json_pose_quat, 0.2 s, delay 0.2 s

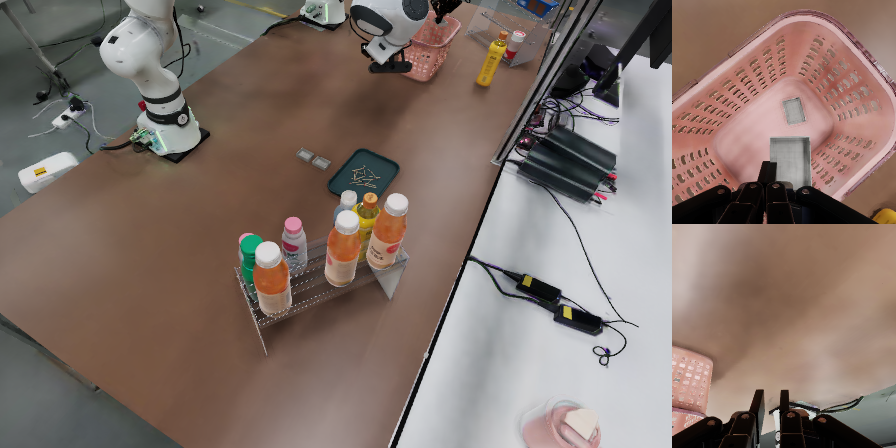R 486 -69 258, -41 54 -73, -80 -61 0, 16. L 550 388 222, -17 17 -97, 66 75 2, 1. Camera 888 -1139 884, -24 54 -81, 87 49 6
{"right": {"position": [0.486, -0.069, 0.258], "rotation": [0.163, -0.834, 0.413, 0.328], "gripper": 0.016}, "left": {"position": [0.550, 0.388, 0.222], "rotation": [0.110, -0.349, -0.929, -0.051], "gripper": 0.001}}

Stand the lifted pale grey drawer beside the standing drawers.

{"right": {"position": [0.495, -0.055, 0.255], "rotation": [0.172, -0.827, 0.412, 0.342]}, "left": {"position": [0.555, 0.392, 0.222], "rotation": [0.113, -0.338, -0.931, -0.075]}}
